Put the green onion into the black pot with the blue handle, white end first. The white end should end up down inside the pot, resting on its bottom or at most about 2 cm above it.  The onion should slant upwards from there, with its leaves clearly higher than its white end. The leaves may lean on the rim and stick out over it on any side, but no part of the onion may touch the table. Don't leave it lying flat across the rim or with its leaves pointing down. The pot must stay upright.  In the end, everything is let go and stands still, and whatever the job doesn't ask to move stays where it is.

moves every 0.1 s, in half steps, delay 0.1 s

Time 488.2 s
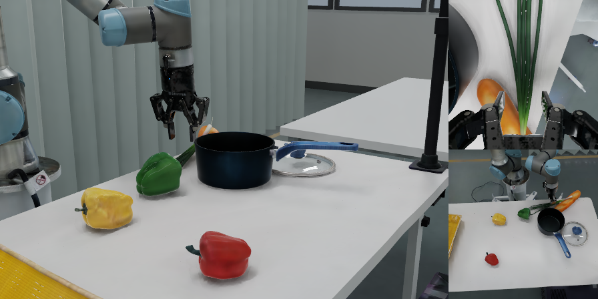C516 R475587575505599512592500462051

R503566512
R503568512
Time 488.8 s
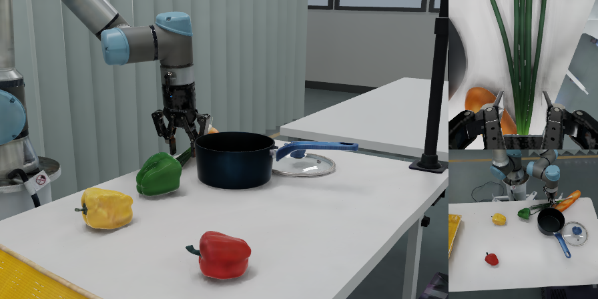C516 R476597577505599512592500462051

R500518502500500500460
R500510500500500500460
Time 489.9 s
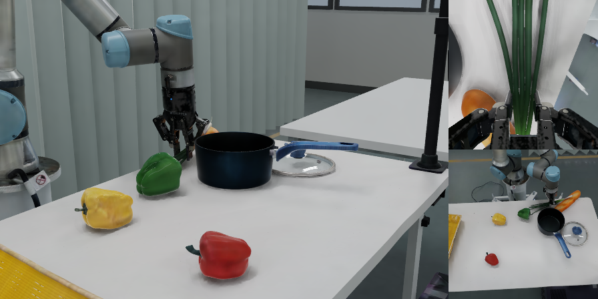C516 R476596577504599512592501462028

R524332433471500512490
R529328406456500517490
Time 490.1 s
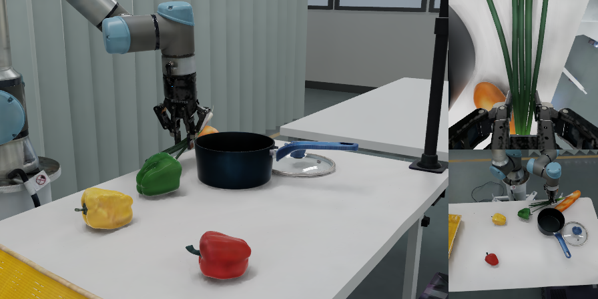C516 R477588575503599510592501462028

R533332387444500523490
R538344368435500526490
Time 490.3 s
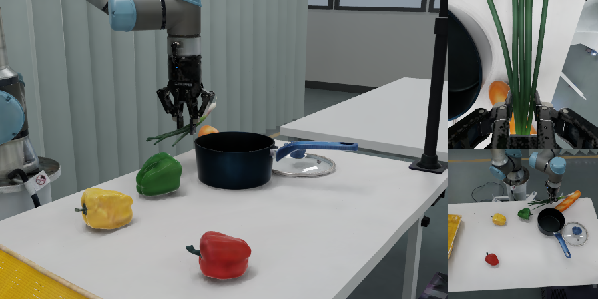C516 R478579570500600502592501461028

R543358356429500529490
R547378343425500529490
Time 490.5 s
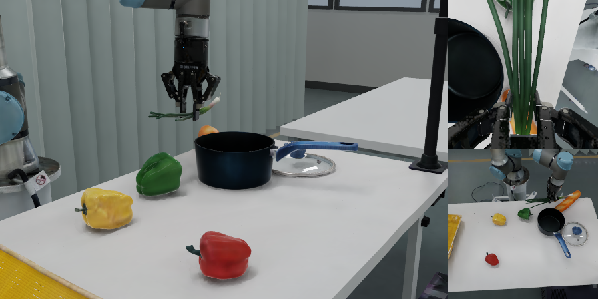C516 R481569563494599489592501461028

R550394333425500531490
R554420328429500529490
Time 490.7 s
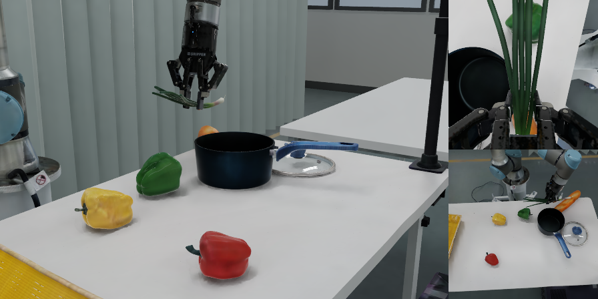C516 R483562554488596474592501461028

R554442328435500528490
R550470345446498523490
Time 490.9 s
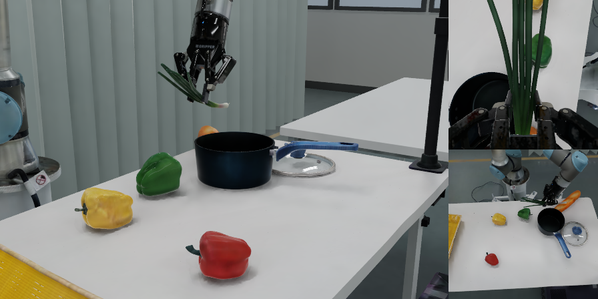C516 R486557544482590459592501461028

R546492361456498517490
R535506391469498514490
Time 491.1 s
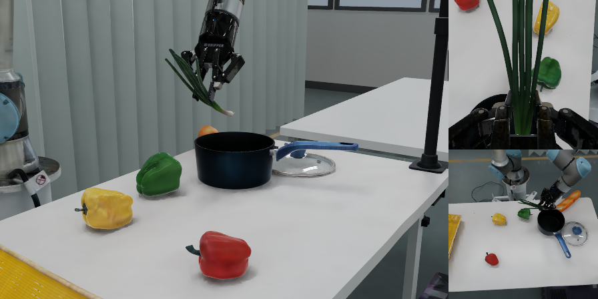C516 R489555534478583449592501461028

R528514418479500509490
R518512445487500506490
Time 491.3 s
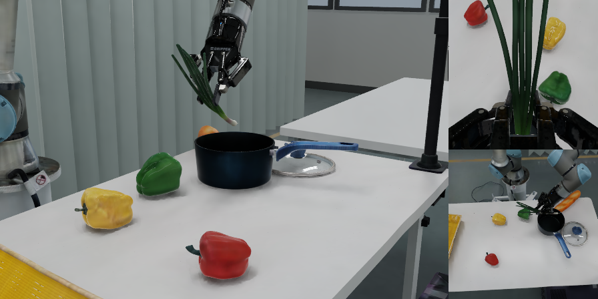C516 R492555527475578443592501461028

R512508468492500503490
R506504481
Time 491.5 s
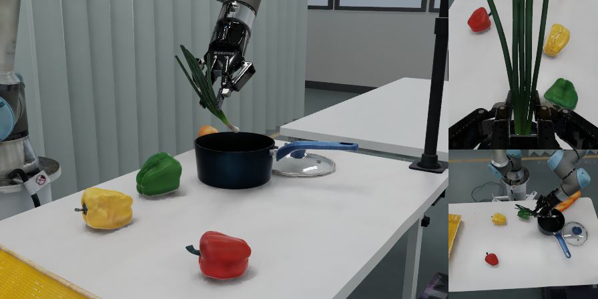C516 R493556523474576440592501461028

R505502491
R503500496
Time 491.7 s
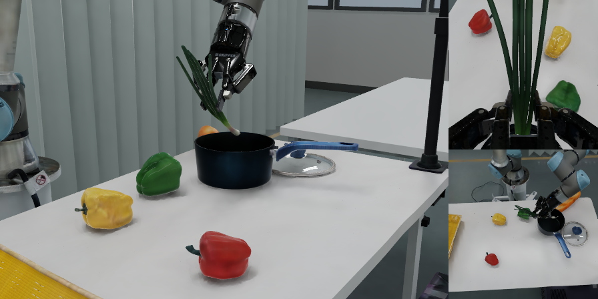C516 R493556522474575439592501461028

R502498496
R502498498
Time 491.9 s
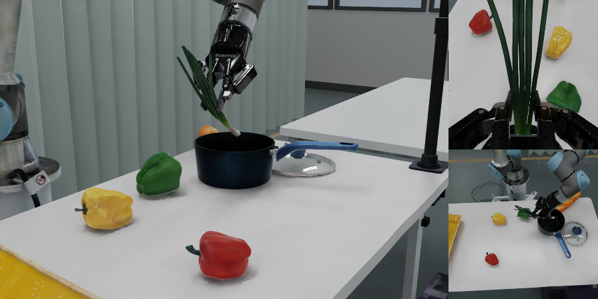C516 R493556522474575439592501461028

R502498498
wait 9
R501512506
R503522510
R507548521
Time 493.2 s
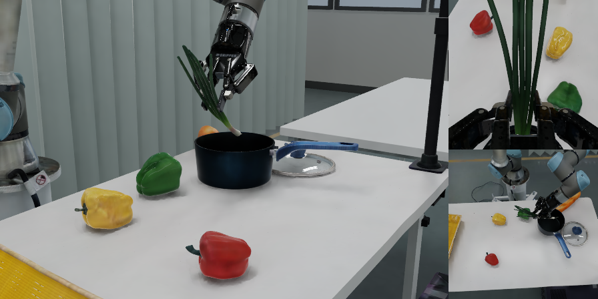C516 R494557521474575439592500461028

R510572531502500500490
R513584537
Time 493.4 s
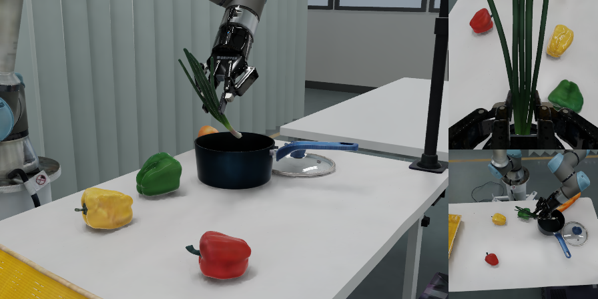C516 R494559522474575439592500461028

R513590539
R513584537
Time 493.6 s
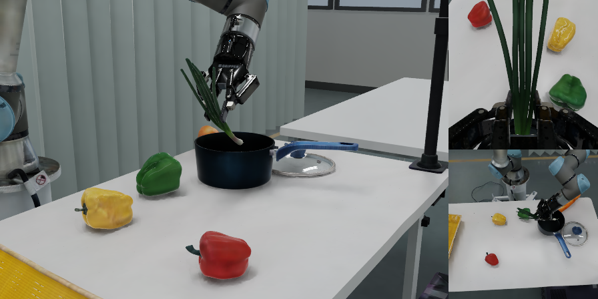C516 R495563524474575440592500461028

R510578535
R508566529
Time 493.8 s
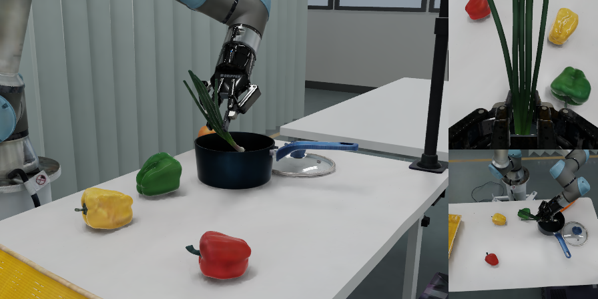C516 R496569527474576440592500461028

R507558525
R504544520
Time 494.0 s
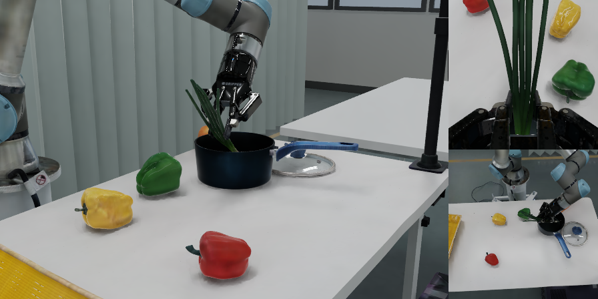C516 R497573528474576440592500461028

R504534516
R501522510
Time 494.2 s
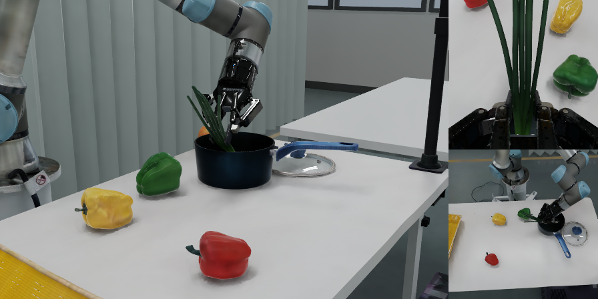C516 R497575530474576440592500461028

R499514506
R498510504
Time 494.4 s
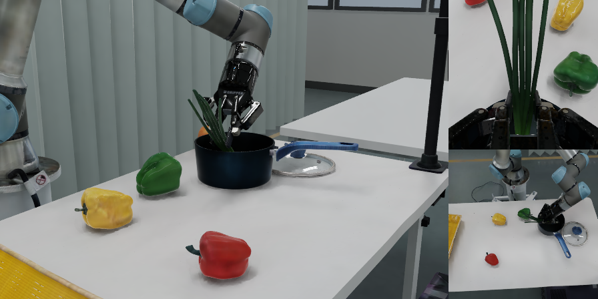C516 R498577530474576440592500461028

R498506502
R498504502
